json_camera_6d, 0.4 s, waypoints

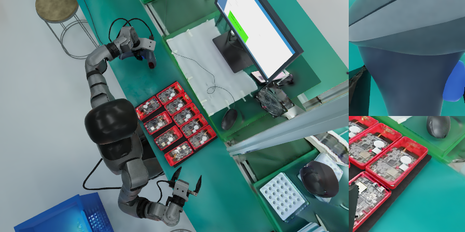R 62 227 922, 41 -75 51, 91 32 -26, 80. L -155 -300 1135, 21 23 95, -18 96 -20, 53. Camera 1114, 0 -22 -97
{"right": {"position": [0.062, 0.227, 0.922], "rotation": [-0.029, -0.576, -0.817, 0.910, 0.323, -0.260], "gripper": 0.080}, "left": {"position": [-0.155, -0.300, 1.135], "rotation": [0.962, 0.126, -0.244, -0.176, 0.964, -0.199], "gripper": 0.053}}

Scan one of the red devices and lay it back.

{"right": {"position": [0.024, 0.164, 0.952], "rotation": [-0.438, -0.624, -0.647, 0.891, -0.205, -0.405], "gripper": 0.080}, "left": {"position": [-0.171, -0.222, 1.108], "rotation": [0.924, -0.276, -0.263, 0.091, 0.830, -0.551], "gripper": 0.012}}
